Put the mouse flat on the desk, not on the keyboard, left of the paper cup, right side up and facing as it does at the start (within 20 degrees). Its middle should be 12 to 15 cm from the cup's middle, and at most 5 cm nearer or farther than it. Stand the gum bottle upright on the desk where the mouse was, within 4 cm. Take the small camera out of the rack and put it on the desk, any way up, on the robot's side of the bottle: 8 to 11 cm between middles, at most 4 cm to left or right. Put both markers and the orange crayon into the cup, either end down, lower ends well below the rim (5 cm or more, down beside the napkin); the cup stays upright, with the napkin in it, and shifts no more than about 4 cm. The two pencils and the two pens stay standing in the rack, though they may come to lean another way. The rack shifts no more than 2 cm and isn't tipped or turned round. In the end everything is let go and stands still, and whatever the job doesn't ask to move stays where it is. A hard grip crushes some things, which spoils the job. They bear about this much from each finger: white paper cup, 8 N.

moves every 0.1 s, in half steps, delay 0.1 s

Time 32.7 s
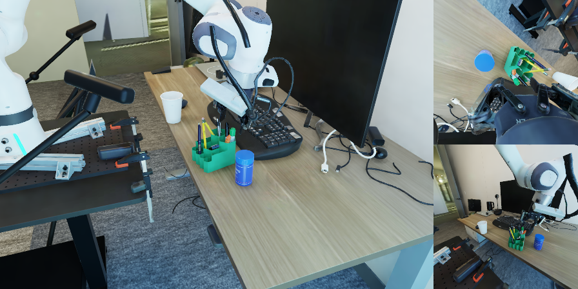C531 R509616463487595528423473558067e411502461

R491548511499500496470
R490544514499500496480
R489538517501500497489
R489534519
R491530518
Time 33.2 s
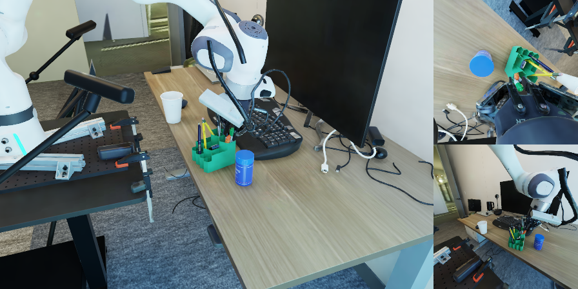C531 R508624464488595529424473558032e412504461

R491522516
R492516513
R492508510
R494504509
R496502508
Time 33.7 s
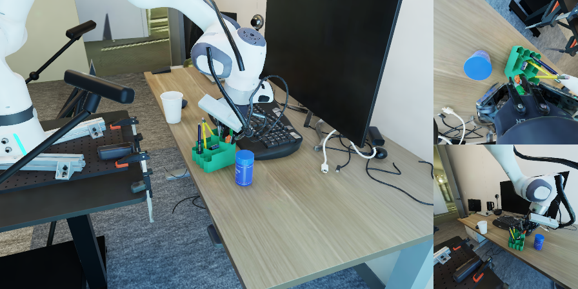C531 R508628465488595529424472558032e413505462

R496502508
R494502509
R494500509
R494498506
R494494502
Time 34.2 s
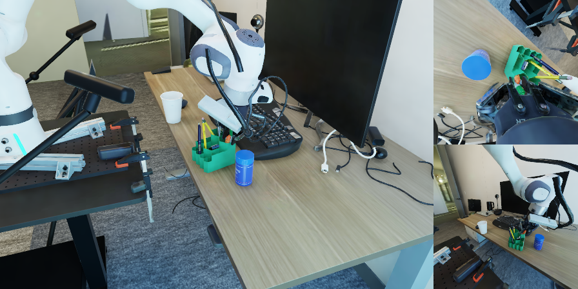C531 R508629466489595529423473558032e413505462

R496492501
R494492499
R497492499
R497496499
hold
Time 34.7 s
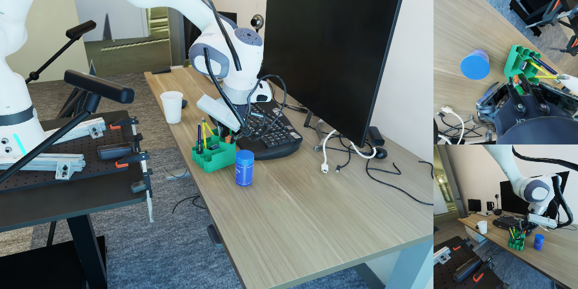C531 R507628466489595529423474558032e413504462

hold
hold
R502502499500500500468
R503502498500500500468
R503502498500500500470
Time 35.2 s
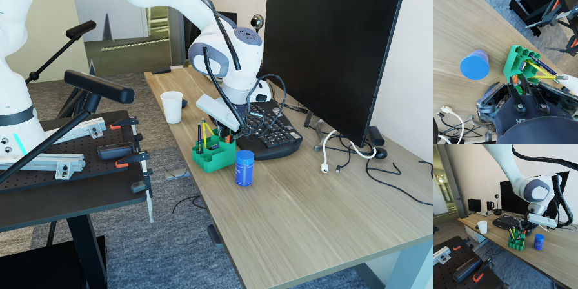C531 R507628466489595529423473558030e412504462

R503502498500500500480
R503502498500500500486
R503502498500500500487
R503502498500500500487
R502502499
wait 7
R498486497
R493470493
R495444489
R494420484
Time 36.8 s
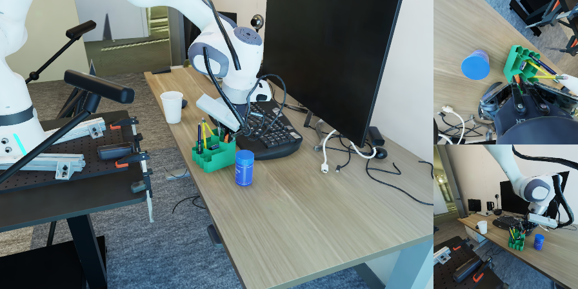C531 R507627466490595529423474559014e412503462

R492402484
R489394483
R488386482
R488384482496498505490
R475378509492500506490
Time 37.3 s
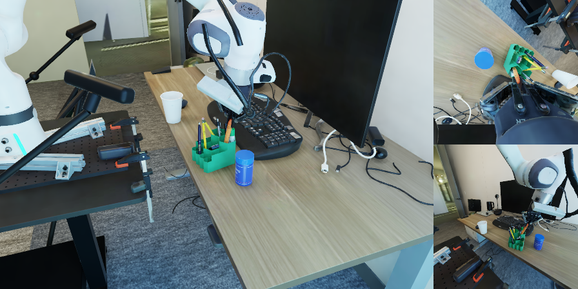C531 R509611463492595530422475558013e407498461

R462372540490500507490
R437400590486502507490
R415430628480502506490
R394460654477502505490
R385478660476502504490
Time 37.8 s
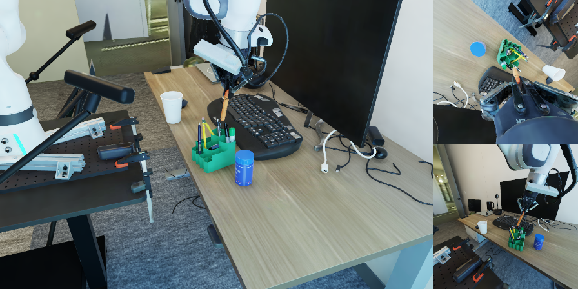C531 R505593475491596526421477558013e399489465

R386484654475502502490
R388484646476504499490
R391482640474504498490
R394480637476506497490
R397480638476506497490
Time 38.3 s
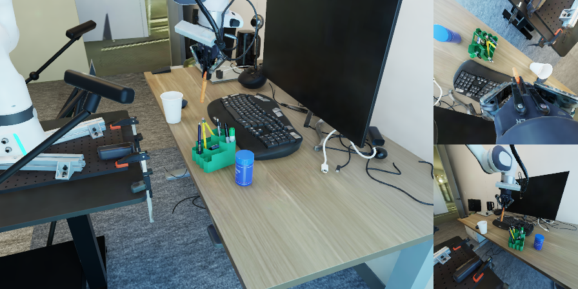C531 R488591508489599513421483558013e387482476

R401480637476506497490
R405482635476504497490
R408482633476504497490
R417492617476504497490
R423498601477506498490
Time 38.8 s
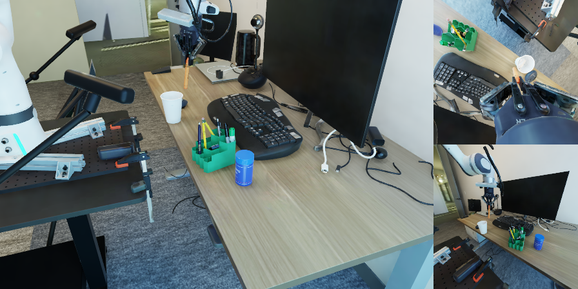C531 R471590539491600501420492559013e381480483

R444516571481506501490
R462532547484506501490
R482538519488506501490
R495536503490506499490
R505520497492506498490
